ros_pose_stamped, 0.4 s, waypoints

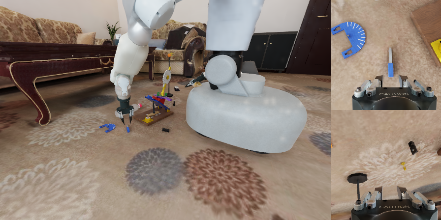R 341 -302 165, 82 6 -57, 5 98 18, 32. L 445 343 70, 20 -17 -97, -60 -80 2, 33. Camera -126 840 474, 47 -78 -41, -86 -52 0
right_pose: {position: {x: 0.3414, y: -0.3016, z: 0.1650}, orientation: {x: 0.062, y: 0.885, z: 0.067, w: 0.456}}
right_gripper: {position: 0.0317}
left_pose: {position: {x: 0.4446, y: 0.3427, z: 0.0702}, orientation: {x: 0.941, y: -0.311, z: 0.120, w: 0.050}}
left_gripper: {position: 0.0334}

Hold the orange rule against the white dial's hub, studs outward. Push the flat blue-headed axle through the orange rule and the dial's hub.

right_pose: {position: {x: 0.2417, y: -0.4012, z: 0.0849}, orientation: {x: 0.069, y: 0.915, z: -0.017, w: 0.398}}
right_gripper: {position: 0.0325}
left_pose: {position: {x: 0.4444, y: 0.3427, z: 0.0701}, orientation: {x: 0.941, y: -0.312, z: 0.120, w: 0.051}}
left_gripper: {position: 0.0339}
